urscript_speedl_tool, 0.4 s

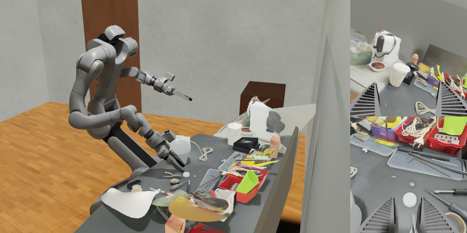R 36 854 1561, 67 74 -4, -8 2 -100, 52. L 87 622 2020, 88 37 -31, -20 -31 -93, 119. Camera 884, 0 34 94, 100 0 0

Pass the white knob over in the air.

speedl(in_tool([0.002, -0.001, 0.038, 0.00, 0.00, 0.00]), a=5) # right
rq_move(145) # right
speedl(in_tool([0.000, 0.000, 0.000, 0.00, 0.00, 0.00]), a=5) # left
rq_move(2) # left
